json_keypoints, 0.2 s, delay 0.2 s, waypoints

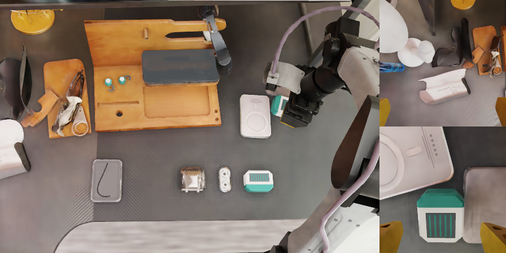R 357 -331 42, 6 19 -98, 95 -33 -1, 68. L 271 324 314, 47 0 -88, 3 -100 1, 94. Camera 2 -4 870, 33 -12 -94, -3 -99 11
{"right": {"points": [350.4, -354.3, 159.1, 315.8, -316.6, 41.9, 399.1, -345.4, 41.2]}, "left": {"points": [214.3, 323.9, 419.8, 272.7, 267.2, 314.7, 269.4, 381.2, 313.3]}}

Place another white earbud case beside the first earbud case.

{"right": {"points": [350.6, -352.8, 155.1, 314.9, -315.5, 38.1, 398.3, -344.3, 36.8]}, "left": {"points": [214.3, 323.8, 420.0, 272.8, 267.2, 315.0, 269.5, 381.1, 313.5]}}
